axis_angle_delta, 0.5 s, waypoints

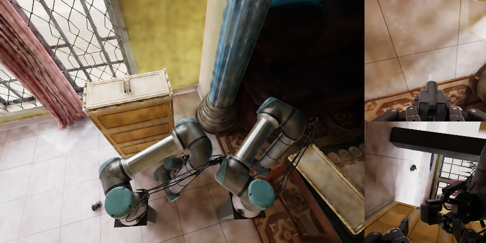R 303 -137 355, -2 98 -17, -21 16 96, 68. L 300 -63 349, 20 -54 -81, 98 8 19, 37. Camera -124 43 1628, 54 -3 -84, -6 -100 0

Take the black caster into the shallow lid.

right position: -0.4 6.6 -0.8; rotation: -0.02 0.99 -0.17 0.1; gripper: 6.8
left position: -0.1 -0.2 -0.1; rotation: -0.45 -0.88 -0.16 1.0; gripper: 0.0
